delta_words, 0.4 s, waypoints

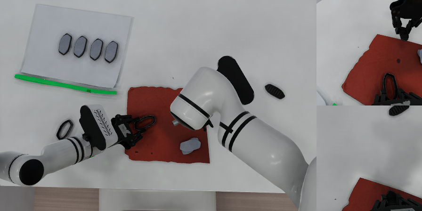R -8 786 49, 0 100 1, 48 1 -88, 21. L -174 814 19, 49 83 27, 49 0 -87, 29. Camera 843, -14 99 9, 99 14 0

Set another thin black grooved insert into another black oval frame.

R left 27 up 1 away 15 tipaway 0 close 5 L right 2 down 7 away 1 tipaway 0 open 12
